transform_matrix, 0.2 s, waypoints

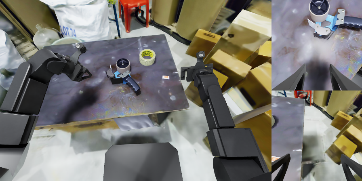R 609 -279 100, 84 -9 -54, -2 -99 15, 99. L 559 250 163, 35 -36 -87, -71 -71 1, 45. Base. Camera 212 24 613, 48 0 -88, -4 -100 -2
right matrix: 0.544 -0.017 0.839 0.609 0.113 -0.989 -0.093 -0.279 0.832 0.145 -0.536 0.100; gripper: 0.099
left matrix: 0.617 -0.707 0.346 0.559 -0.612 -0.707 -0.355 0.250 0.496 0.008 -0.868 0.163; gripper: 0.045
base: 0.000 0.000 0.000

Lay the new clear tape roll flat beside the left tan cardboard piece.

right matrix: 0.543 -0.017 0.840 0.609 0.113 -0.989 -0.093 -0.279 0.832 0.145 -0.535 0.100
left matrix: 0.617 -0.708 0.345 0.559 -0.611 -0.706 -0.357 0.250 0.496 0.009 -0.868 0.163; gripper: 0.046
base: 0.010 -0.002 -0.005
